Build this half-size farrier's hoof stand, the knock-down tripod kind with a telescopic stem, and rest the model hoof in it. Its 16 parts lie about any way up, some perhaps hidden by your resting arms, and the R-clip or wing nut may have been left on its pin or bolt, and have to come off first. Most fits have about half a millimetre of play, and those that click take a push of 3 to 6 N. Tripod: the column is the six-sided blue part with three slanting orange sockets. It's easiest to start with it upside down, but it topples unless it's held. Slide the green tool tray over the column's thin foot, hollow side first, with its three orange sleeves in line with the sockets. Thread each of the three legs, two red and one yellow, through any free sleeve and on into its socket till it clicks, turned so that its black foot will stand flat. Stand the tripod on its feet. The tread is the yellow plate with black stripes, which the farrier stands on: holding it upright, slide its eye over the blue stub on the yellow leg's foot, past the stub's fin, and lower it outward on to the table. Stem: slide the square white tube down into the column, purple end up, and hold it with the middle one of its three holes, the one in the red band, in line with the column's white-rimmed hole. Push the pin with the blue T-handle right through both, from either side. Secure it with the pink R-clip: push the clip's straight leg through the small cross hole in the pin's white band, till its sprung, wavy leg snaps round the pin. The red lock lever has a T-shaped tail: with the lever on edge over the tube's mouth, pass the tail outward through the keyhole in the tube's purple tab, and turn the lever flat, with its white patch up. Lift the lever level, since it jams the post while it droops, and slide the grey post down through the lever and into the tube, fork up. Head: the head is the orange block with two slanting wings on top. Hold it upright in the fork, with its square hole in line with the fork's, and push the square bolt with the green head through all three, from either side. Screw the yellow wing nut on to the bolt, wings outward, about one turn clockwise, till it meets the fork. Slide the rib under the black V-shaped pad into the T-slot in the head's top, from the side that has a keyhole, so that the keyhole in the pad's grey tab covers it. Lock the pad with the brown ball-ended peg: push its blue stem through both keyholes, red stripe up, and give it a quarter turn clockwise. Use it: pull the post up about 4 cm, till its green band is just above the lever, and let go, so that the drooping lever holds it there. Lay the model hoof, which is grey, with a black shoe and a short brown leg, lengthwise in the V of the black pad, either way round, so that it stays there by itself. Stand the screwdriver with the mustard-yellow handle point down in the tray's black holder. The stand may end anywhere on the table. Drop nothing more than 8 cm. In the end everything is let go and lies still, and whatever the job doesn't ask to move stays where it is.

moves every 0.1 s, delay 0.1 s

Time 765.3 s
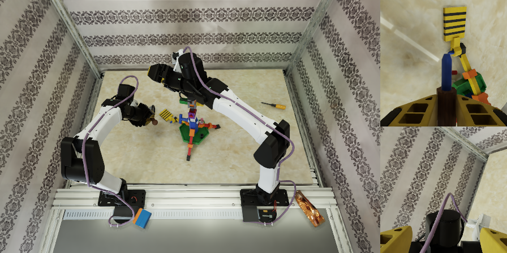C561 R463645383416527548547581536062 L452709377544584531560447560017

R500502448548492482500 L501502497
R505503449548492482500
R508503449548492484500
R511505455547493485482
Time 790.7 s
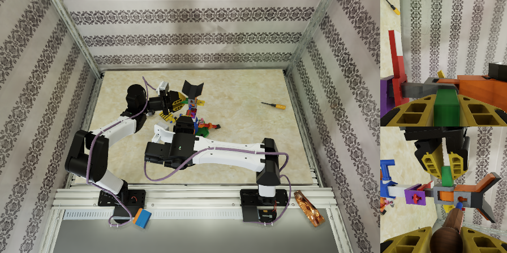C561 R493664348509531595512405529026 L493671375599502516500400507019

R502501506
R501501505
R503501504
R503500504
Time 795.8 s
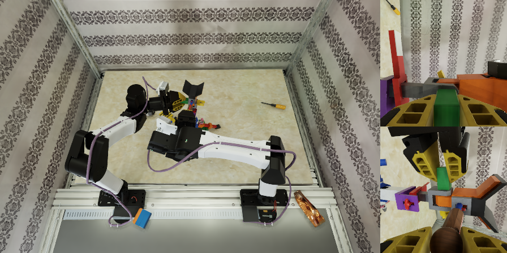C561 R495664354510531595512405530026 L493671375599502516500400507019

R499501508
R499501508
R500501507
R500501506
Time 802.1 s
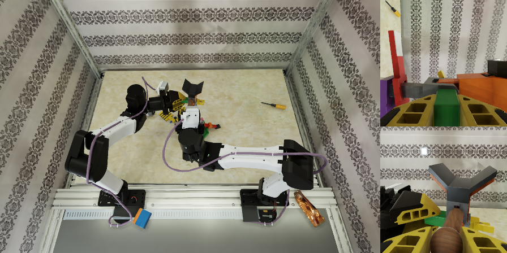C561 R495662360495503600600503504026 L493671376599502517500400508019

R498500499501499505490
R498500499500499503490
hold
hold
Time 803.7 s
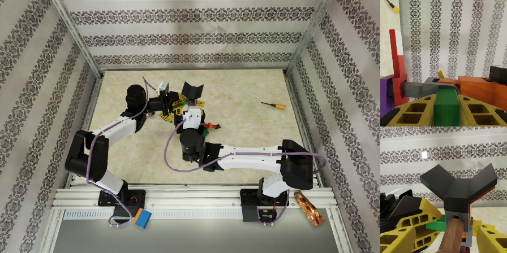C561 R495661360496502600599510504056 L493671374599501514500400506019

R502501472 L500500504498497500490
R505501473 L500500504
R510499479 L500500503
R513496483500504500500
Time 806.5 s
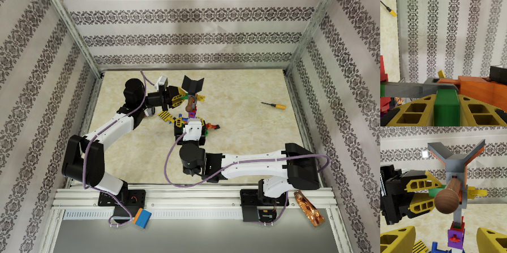C561 R496661349495502600600508504056 L493664375599503517501400506019

L501508501
L501510501
L500510501
L500510500497500501490
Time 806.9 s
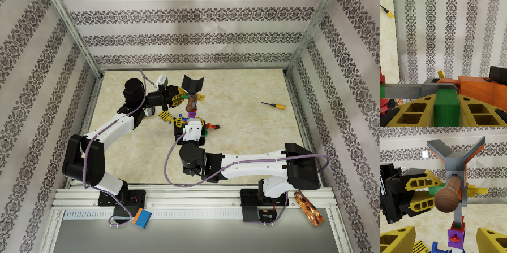C561 R496661349495502600600508504056 L493663376599501517501400504019

L500510500496500502490
L500510500496500502490
L500509500496500502490
L500509500496500502490
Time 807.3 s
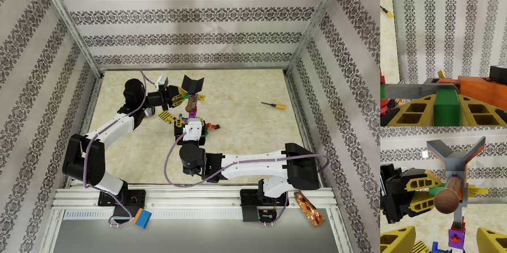C561 R496661349495502600600508504056 L493663376599501516500400503019

L500508500497500502490
L501506500498500502490
L501503499
L501501499
L502500499500500502490
L502500499
L502500499
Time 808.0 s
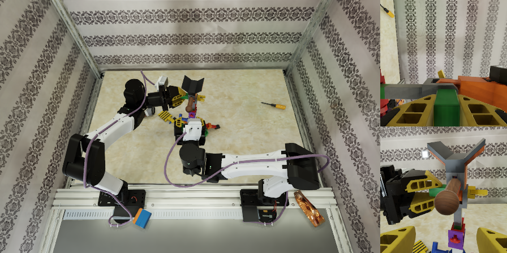C561 R496661349495502600600508504056 L493664376599501516501400504019

L502500499
L502500499
hold
hold
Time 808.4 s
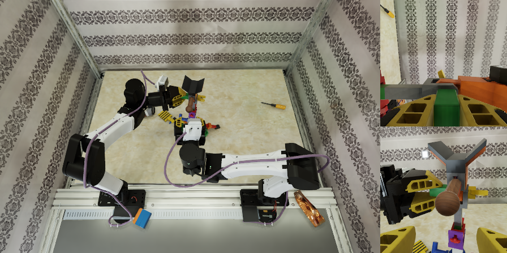C561 R496661349495502600600508504056 L493664376599502516501400503019

hold
hold
hold
hold
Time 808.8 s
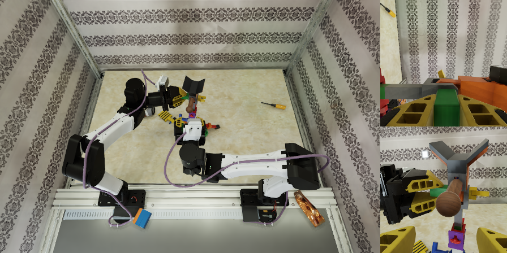C561 R496661349495502600600508504056 L494664375599503516502400503019

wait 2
L500499500
L500498500
L500497499501500500490
L500495499
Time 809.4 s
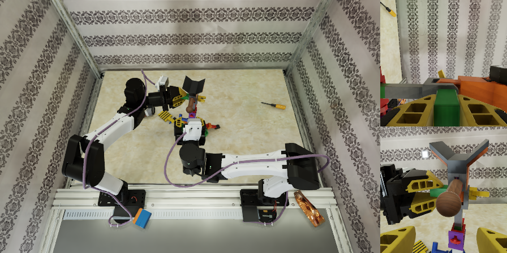C561 R496661349495502600600508504056 L494664375599503516503400504019

L500494498503500500490
L500494499503500500490
L500494499504500500490
L500494499504500499490
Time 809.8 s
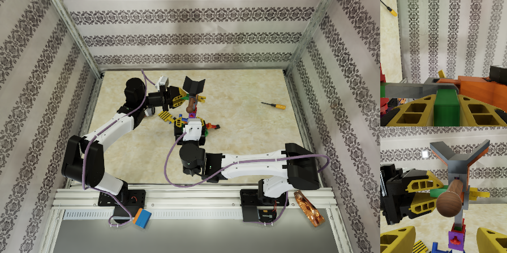C561 R496661349495502600600508504056 L494664375599504516503400505019

L500494499504500499490
L500494499503500499490
L500494499503500499490
L500494499503500499490
L500494499503500499490
L500494499503500499490
L500494500503500499490
L499494500503500499490
L499495500
L500495500
L500495500
L500495499
L500495499
L500495498502501500490
L500495498
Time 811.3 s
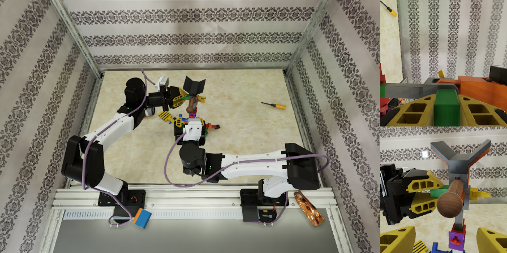C561 R496661349495502600600508504056 L494664375599504516504400504019

L500494498
L500495499
L500495499
L500495499
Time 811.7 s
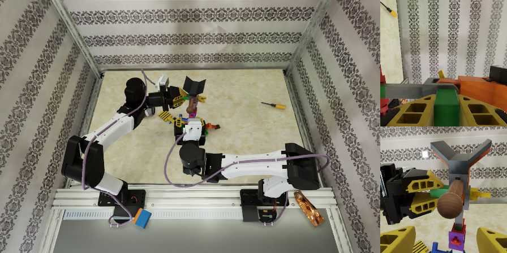C561 R496661349495502600600508504056 L494664375599504516504400502019

L500495499
L500496500
L500496500
L500496500
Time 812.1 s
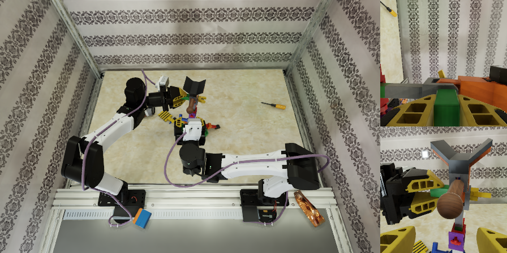C561 R496661349495502600600508504056 L494664374599504516504400503019

L500496500
L500497500
L500497500
L500497500
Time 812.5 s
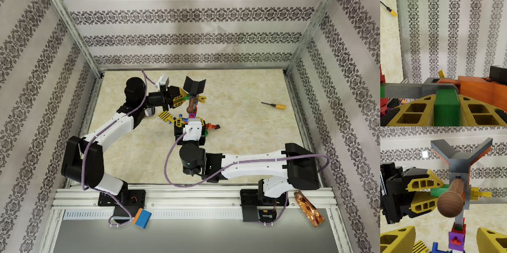C561 R496661349495502600600508504056 L494663374599504516504400503019

L500498500
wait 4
L499499500
L498498500501500499490
L498497500
L497497500501499498490
L497497501
L497498501
L498500501
L498503501
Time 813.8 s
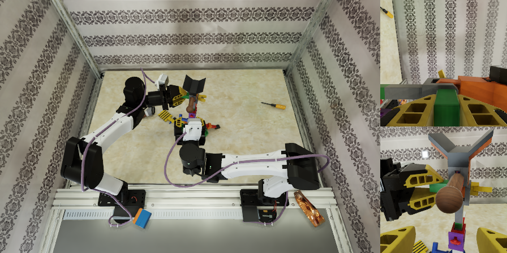C561 R496661349495502600600508504056 L494661374599503516503400500019

L498503501
L498504501
L498505501
L499505501
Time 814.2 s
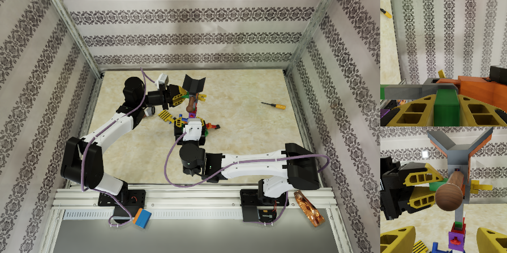C561 R496661349495502600600508504056 L494660374599502516502400500019

L499506500
L499506500
L499506500
L500505500
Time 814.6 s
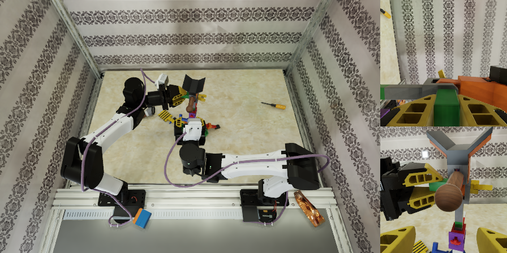C561 R496661349495502600600509504056 L494661374599501516501400499019

L500504501
L500504501
L500503500499500501532
L500502500499500500532
L500501500499500500525
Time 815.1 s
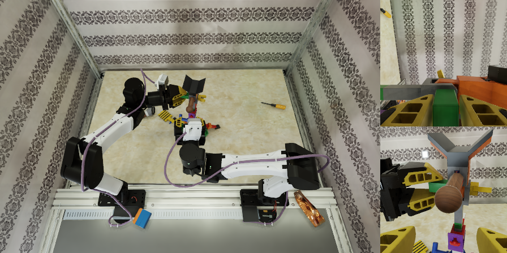C561 R496661349495502600600509504056 L494661374599501516501400500036

L500501501
L501503501
L501504501
L500504501
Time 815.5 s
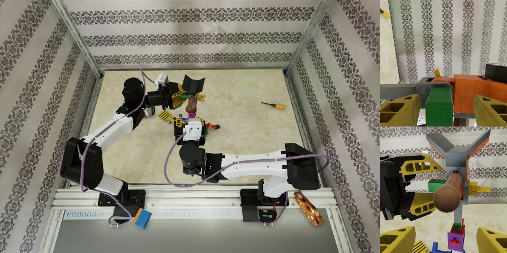C561 R496661349495502600600509504056 L494660374599500516501400499049

L498504501
L490504499
L484504498
L483505498
L484505496
L487506495498502501500
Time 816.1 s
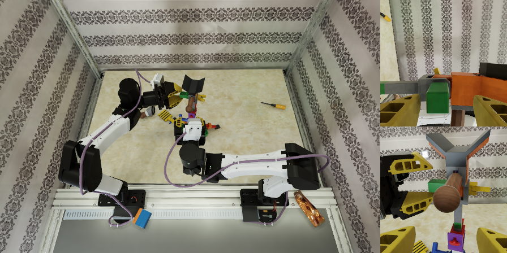C561 R496661349495502600600509504056 L490659374598500518500400498049

L488507495498502501500
L489506496498502501500
L490506496498503501500
L491507496498503501500
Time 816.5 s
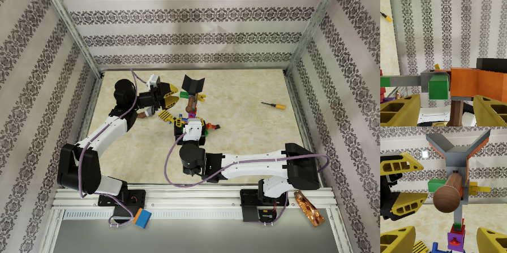C561 R496661349495502600600509504056 L486659373598500518500400498049

L492507496497503501500
L492507496497503501500
L494506497498502501500
L496507497498502501500
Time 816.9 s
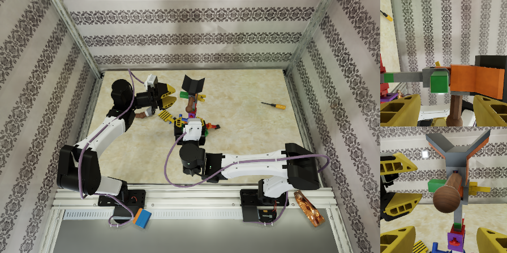C561 R496661349495502600600509504056 L484659373598500518500400498049

L498507497497502501500
L499507498497502501500
L499507499497502501500
L499507499497502501500
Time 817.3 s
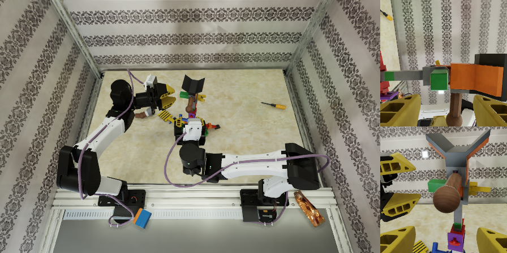C561 R496661349495502600600509504056 L483659372599500517500400498049

L499507499497501501500
L499506500
L499506501
L500504501
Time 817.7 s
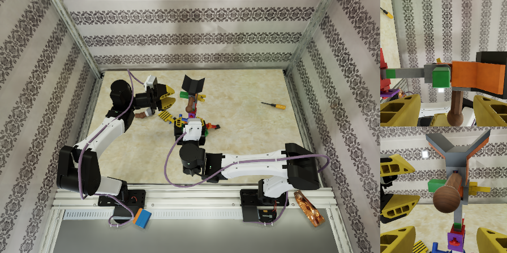C561 R496661349495502600600509504056 L483660372599500516501400498049

L500504501
L500503501
L500502501
hold
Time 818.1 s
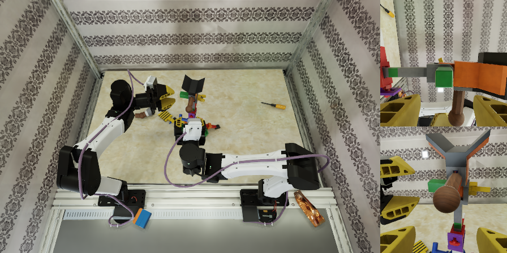C561 R496661349495502600600509504056 L483660372599501516501400500049

hold
hold
hold
R499502501499500500500
R499504502498499501500
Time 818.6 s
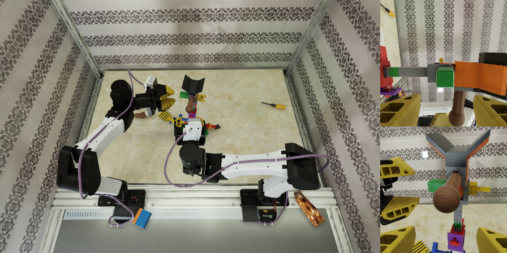C561 R496661349495502600600509504056 L483661372599501516501400501049

R500512504495499501500
R501518505492498502500
R506524506488499503500
R512529506485500504500
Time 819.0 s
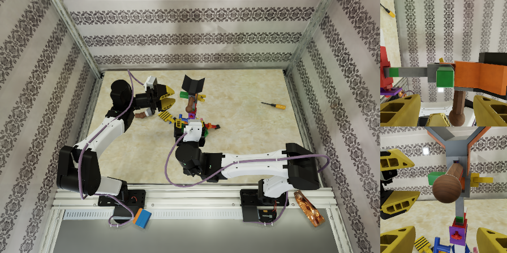C561 R495665349494506600599512506056 L483661372599501516501400500049

R524533505482503504500
R533535503481506504500
R546532499480510504500
R554528497480514504500
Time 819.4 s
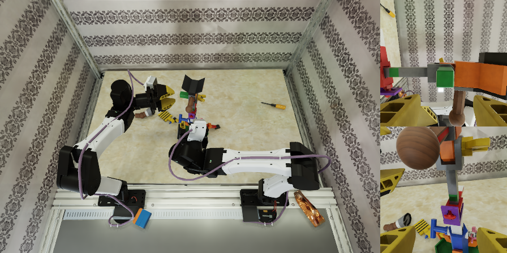C561 R499674351494521598598517502056 L483661372599501516501400500049

R565521493480519503500
R573516490481522502500
R581509487483527501500
R587504486485530499500
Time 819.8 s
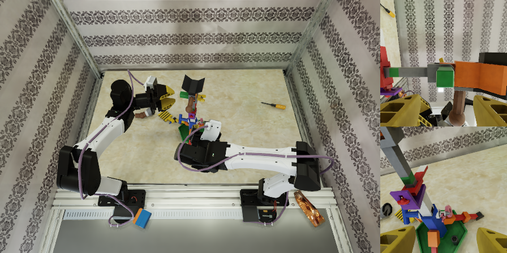C561 R513681349507540591596523483056 L483661372599501516501400500049

R586503492485533498500
R585504497484535497500
R577512507481534499500
R567520513479532502500
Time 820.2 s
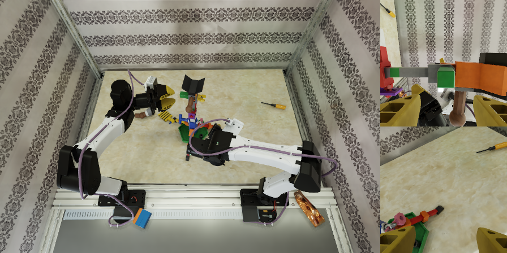C561 R535685350533555577584521449056 L483661372599501516501400500049

R558525518478529507500
R550528520478525510500
R543529523480519515500
R539529525483516517500
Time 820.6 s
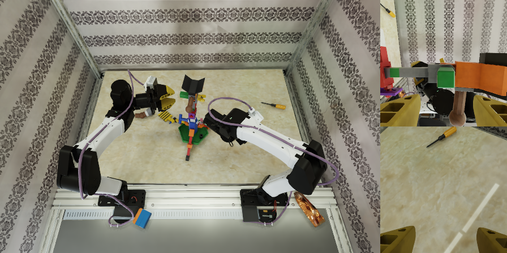C561 R555693358549572549556516419056 L483661372599501516501400501049

R540527527487512519500
R541526527489510520500
R543523529493508519500
R544521531495507518500
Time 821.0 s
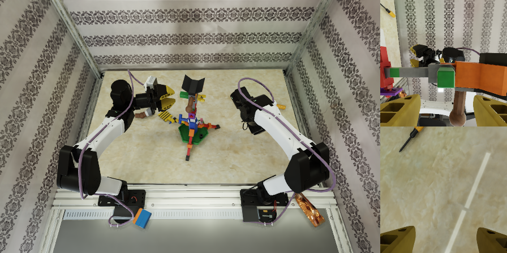C561 R572699368540586531532519407056 L483661372599501516501400501049

R539517538496506515500
R534510546497506514500
R527505557497508511500
R525505561496510509500
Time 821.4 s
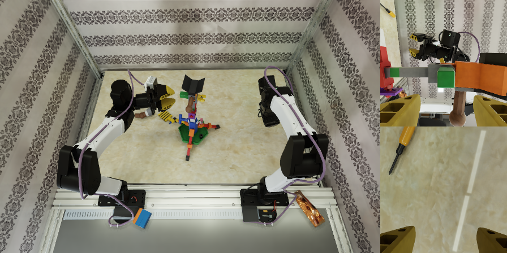C561 R587704380530592523516519403056 L483661372599501516501400501049

R526515556492512508500
R530525546489514508500
R534535533486516508500
R536542526484518509500
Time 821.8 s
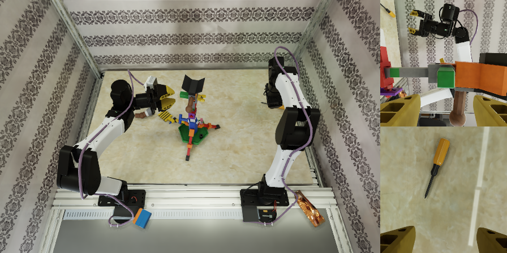C561 R597707404525594521503521402056 L483661372599501516501400501049

R537549517484519509500
R537555510484519509500
R531554497484517509500
R526549491485515508500
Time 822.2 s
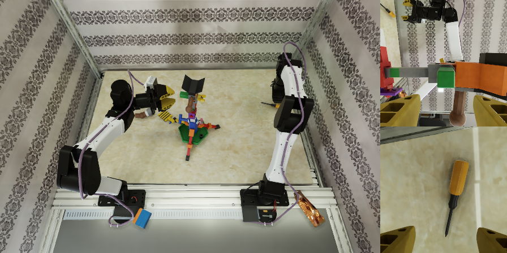C561 R610720417522597511484515402056 L483661372599501516501400501049

R514535485486511507500
R506523483488508505500
R500515481489505504500
R498511480490503504500
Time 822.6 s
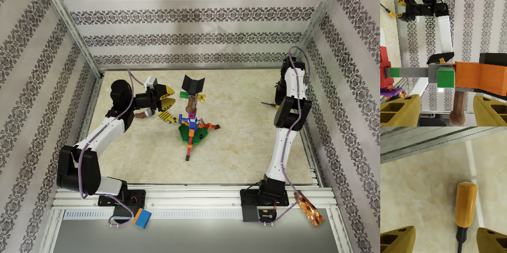C561 R617729419518598505474510404056 L483661372599501516501400501049

R498511482490503503500
R498512482491502503500
R498512482491502503500
R498513482490502503500
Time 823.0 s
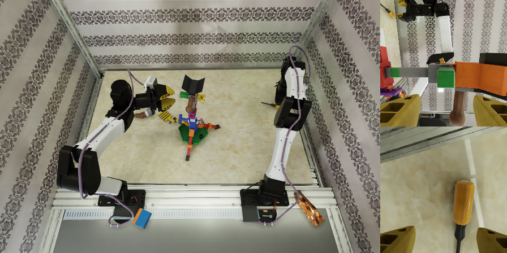C561 R616728419518598505474509404056 L483661372599501516501400501049

R498513482491502503500
R499512485492502502500
R500506491495501501500
R500503494
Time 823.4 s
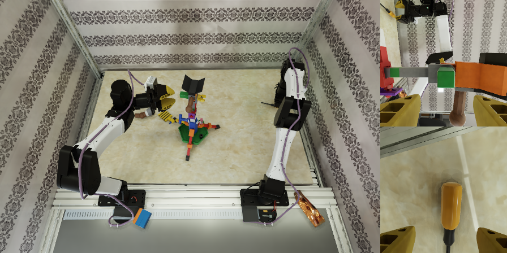C561 R616731415516599498472503404056 L483661372599501516501400501049

R500502497
hold
R501497502
R501498502
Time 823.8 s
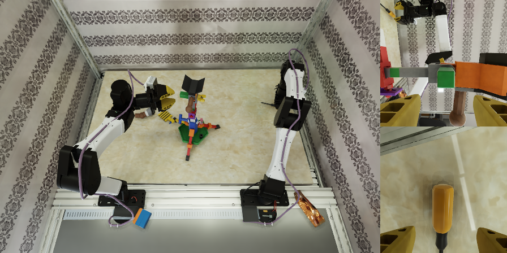C561 R615732414515599495472500404056 L483661372599501516501400501049

R501498502
R501498502
R501498502
R501498502
R501499502
hold
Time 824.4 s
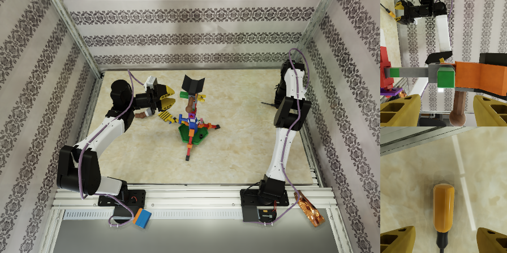C561 R615732414515599496472500404056 L483661372599501516501400501049

hold
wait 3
R502500500502500503500
R502499499504500506500
R504496498509499516500
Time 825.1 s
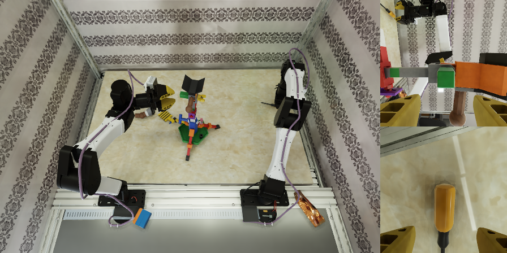C561 R616732414514599496471500404056 L483661372599501516501400500049

R504492499514499525500
R505478505521498530500
R504465511527497532500
R498462514526495526500
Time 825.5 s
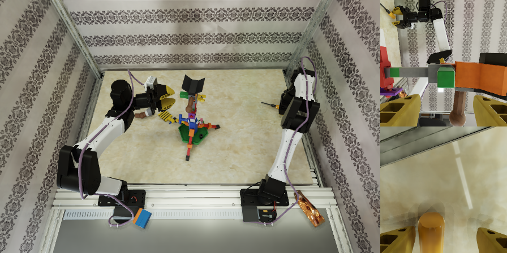C561 R620738409492600498466496406056 L483661372599501516501400500049

R491466515523494520500
R488471515517494513500
R487474514514494507500
R491475513512495504500
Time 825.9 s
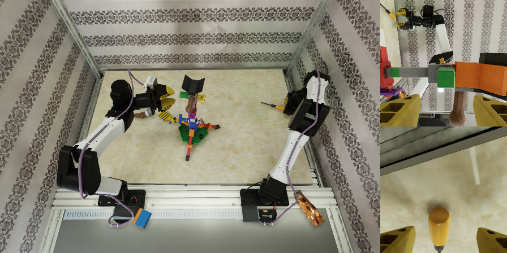C561 R621735409473596511466501406056 L483661372599501516501400500049

R493476511511496502500
R494477511510497501500
R494477511510497501500
R496479509508497500500
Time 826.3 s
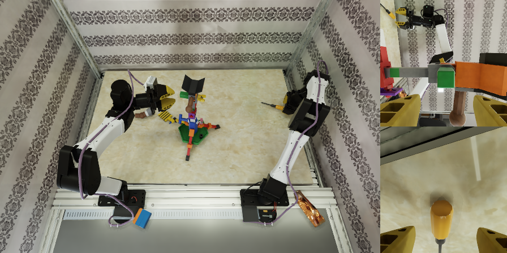C561 R620734410471595514468504405056 L483661372599501516501400500049

R498483506506498500500
R499491503503499500500
hold
R500503500
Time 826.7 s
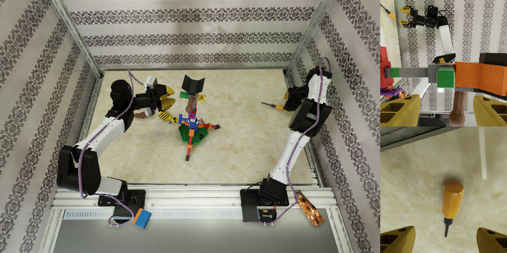C561 R620728412470593519470510405056 L483661372599501516501400500049

R500503499
R501503499
R500503499
R500503499
R500503500
R500503499
R501503499
R501503499
R498506500498502500500
R495509500497503500500
R493514500496504501500
R491517500494505501500
R491518502495505500500
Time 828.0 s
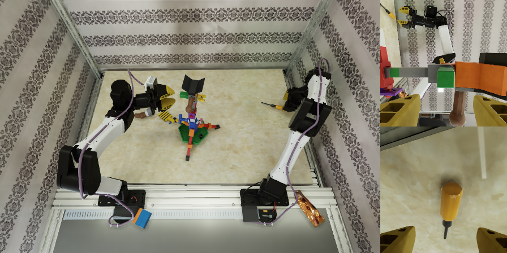C561 R619729412470593519468509406056 L483661372599501516501400500049

R492521502496504500500
R495520501496503500500
R497519501497503500500
R498517502498502499500
